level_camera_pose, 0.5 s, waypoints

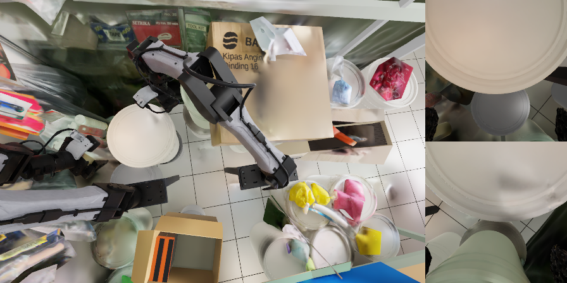R -168 639 267, -14 96 -23, -72 6 69, 94. L -388 615 50, 29 92 27, 73 -3 -68, 93. Camera 564, 7 98 16, 100 -7 0
R458660317486596477428506569094 L403654263529592527573497432093

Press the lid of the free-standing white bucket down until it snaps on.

R457653318483597480428501569094 L401652262525593526573500432094
